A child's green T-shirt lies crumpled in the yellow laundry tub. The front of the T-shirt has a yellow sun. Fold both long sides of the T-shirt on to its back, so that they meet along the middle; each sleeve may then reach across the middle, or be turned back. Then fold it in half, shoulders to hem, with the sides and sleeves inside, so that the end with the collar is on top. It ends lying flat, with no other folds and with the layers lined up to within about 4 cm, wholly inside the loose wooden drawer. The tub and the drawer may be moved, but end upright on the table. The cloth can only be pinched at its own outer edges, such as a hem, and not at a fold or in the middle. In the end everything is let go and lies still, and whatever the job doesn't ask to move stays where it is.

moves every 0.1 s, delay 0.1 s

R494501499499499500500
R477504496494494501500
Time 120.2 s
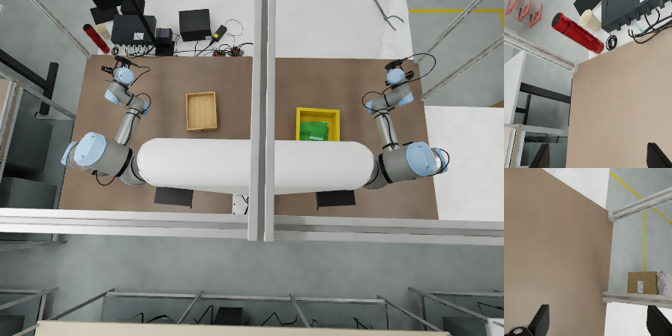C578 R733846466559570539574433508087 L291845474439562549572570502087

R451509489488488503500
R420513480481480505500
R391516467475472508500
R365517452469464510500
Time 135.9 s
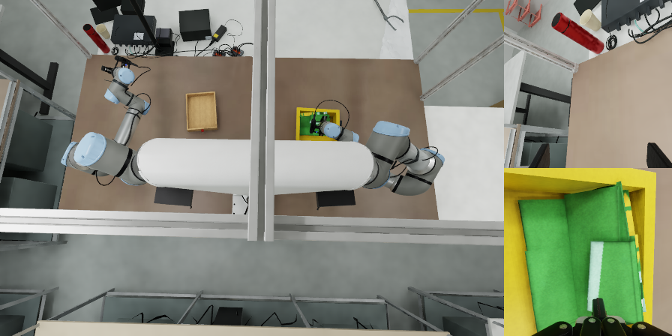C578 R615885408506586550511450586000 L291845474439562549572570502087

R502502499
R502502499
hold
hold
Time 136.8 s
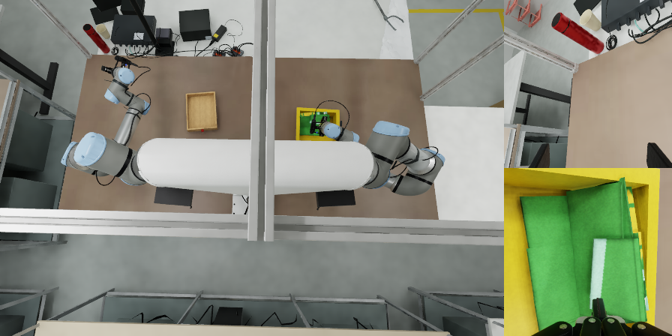C578 R616886408506587550511450586000 L291845474439562549572570502087

R500512508500500500532
R500511508500500500532
R500512508501500500525
R500511508501500500510
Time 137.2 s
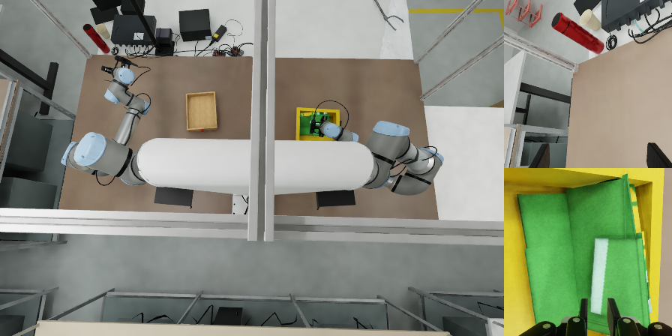C578 R616889409507587549511450586026 L291845474439562549572570502087

R500511508
R500511508
R500510507
R500509507
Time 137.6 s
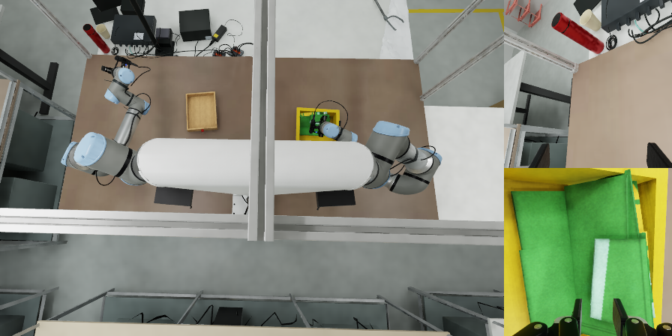C578 R616892410507586550511450586031 L291845474439562549572570502087

R500508506
R500507506
R499505505
R499505504
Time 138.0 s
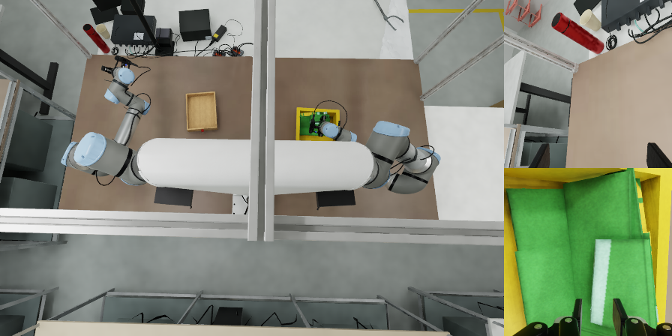C578 R617894412507586550511450586031 L291845474439562549572570502087

R499504504
R499504504
R500504504
R500504504
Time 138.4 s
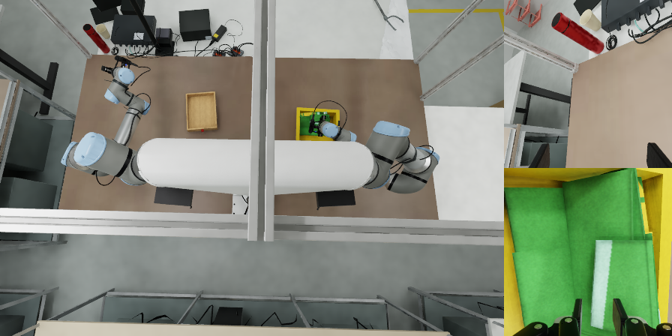C578 R616895412507586550511450586031 L291845474439562549572570502087

R500503504
R499503503
R499503503
R499503503
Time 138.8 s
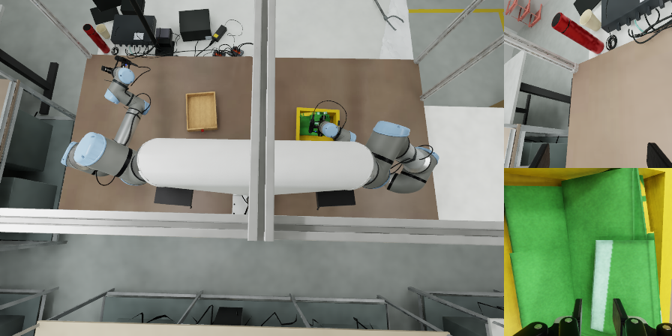C578 R617896413507586550511450586031 L291845474439562549572570502087

R499503503
R499503503
R499503503
R499502504
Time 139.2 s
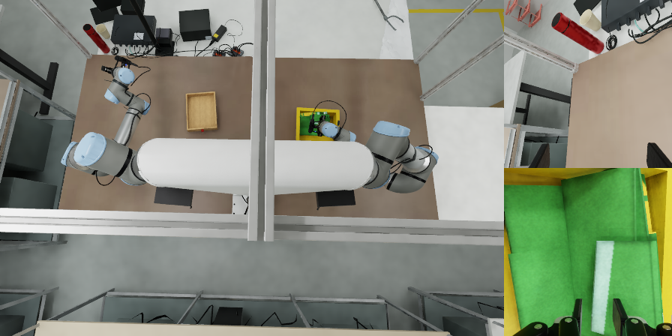C578 R617897413507586550511450586031 L291845474439562549572570502087

R500502504
R500502503
R500502503
R499501502
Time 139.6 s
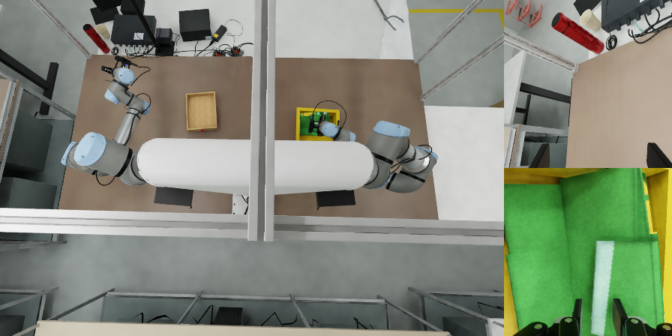C578 R617898414507586550511450586031 L291845474439562549572570502087

R499500502500500500468
R499500502500500500468
R499499501500500500468
hold
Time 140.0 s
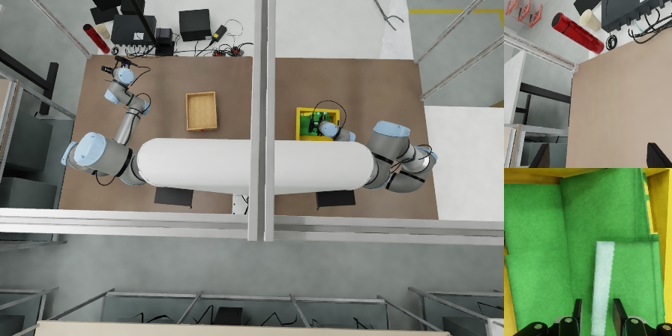C578 R617898414507586550511450586027 L291845474439562549572570502087

R500499501500500500475
R500499500500500500488
R500500500500500500488
R499500500500500501488
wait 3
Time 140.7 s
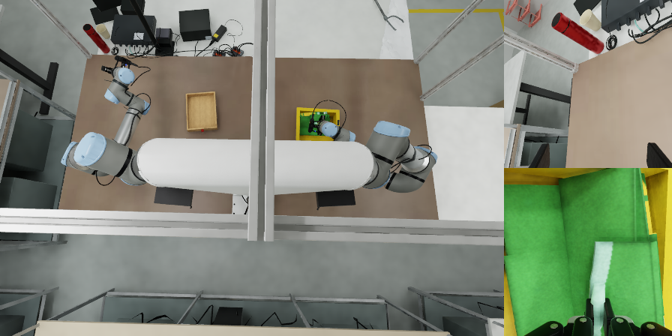C578 R616898414506586550511450586012 L291845474439562549572570502087

hold
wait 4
R501494500497500500490
R501488501494500500490
R501482501492499500490
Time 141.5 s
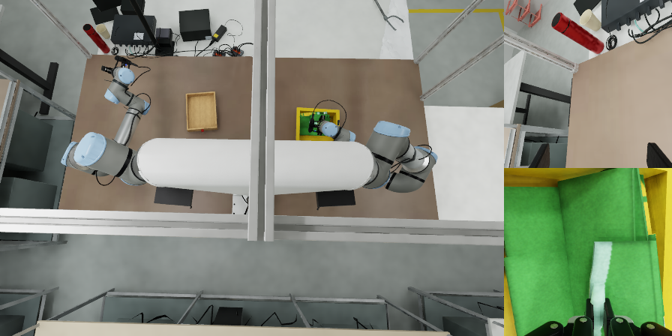C578 R617898414506587549511450586011 L291845474439562549572570502087

R499477502491499501490
R498479502491499501490
R498478502491499502490
R498477502491499502490
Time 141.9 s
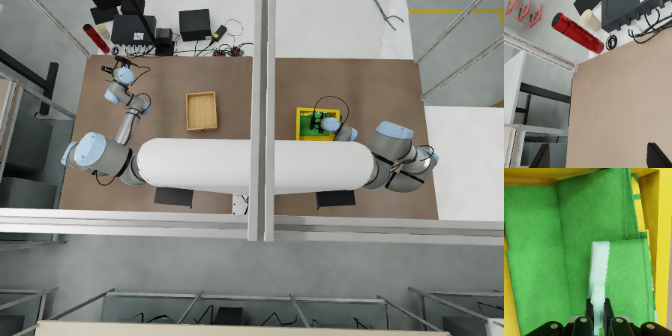C578 R617894415506590543511457589011 L291845474439562549572570502087

R498476502490499502490
R498475502490499502490
R498477501491499501490
R498477501491498501490
